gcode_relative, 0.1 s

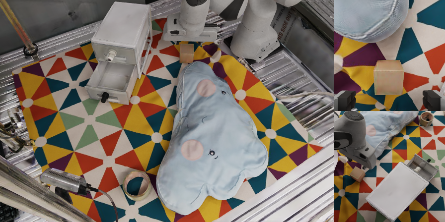R 270 -65 131, -14 -25 -96, 87 -50 1, 77. Camera 706 544 869, -25 -44 -87, -88 48 1

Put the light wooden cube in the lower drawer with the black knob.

G91 G1 X-2.0 Y-2.9 Z-9.6 A0.0 B0.0 C0.0 S77.8
